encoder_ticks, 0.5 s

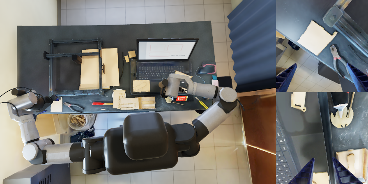R joints -58 -73 63 -130 -72 76 85, 268 -197 84, 0 0 -100, -97 23 0, 38. L joints -4 81 5 -76 82 89 69, 262 572 116, -1 0 -100, 57 -82 0, 103. Camera 175 -14 1234, 9 -1 -100, -13 -99 0
1392,1215,2762,574,1227,2915,3017,38,2005,2968,2104,1186,2980,3059,2831,103

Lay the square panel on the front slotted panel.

1434,1135,2718,651,1166,2866,2904,39,2000,2967,2090,1200,2977,3049,2962,103
